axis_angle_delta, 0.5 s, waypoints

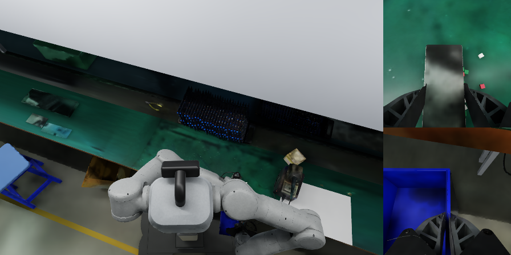R -29 -287 -59, 50 -7 -87, -15 -99 0, 3. L 176 -264 24, 34 -24 -91, -57 -82 1, 49. Camera -170 -49 1333, 48 1 -88, -1 -100 -2

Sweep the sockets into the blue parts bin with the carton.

right position: 3.3 -2.1 -0.8; rotation: -0.01 0.08 -1.00 10.1; gripper: 0.0
left position: 0.6 -0.6 2.2; rotation: 0.05 0.01 -1.00 6.2; gripper: 3.2
